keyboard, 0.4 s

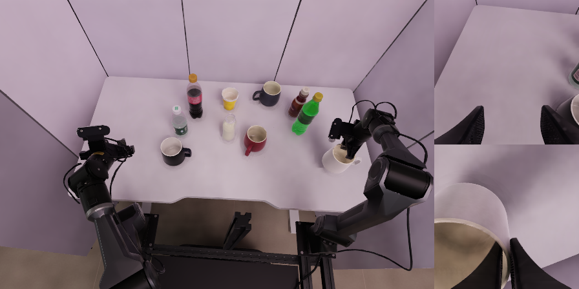R 486 799 412, 7 99 13, 39 -15 91, 5. L -303 682 352, -11 66 74, 99 1 14, 49. Camera 925, 2 89 46, 100 -2 0

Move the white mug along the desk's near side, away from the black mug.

R> d2 f28 w1 k1 q5 j1 x5
